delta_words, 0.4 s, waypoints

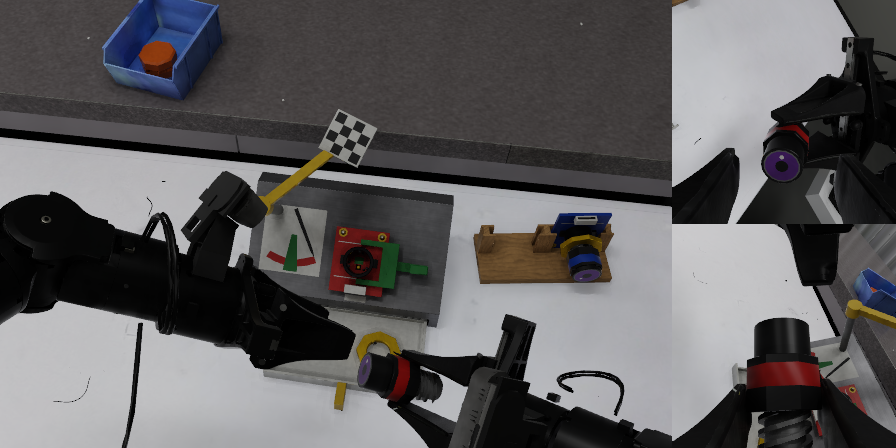R 62 562 242, -77 33 54, 31 -55 78, 34. L -10 509 263, 88 47 -1, 34 -66 -67, 50. Camera 758, 0 81 58, 100 0 0

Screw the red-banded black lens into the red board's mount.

R left 4 up 8 away 2 tipnear 1 tipleft 4 close 34 L right 7 down 16 near 12 tipnear 6 cw 3 tipright 1
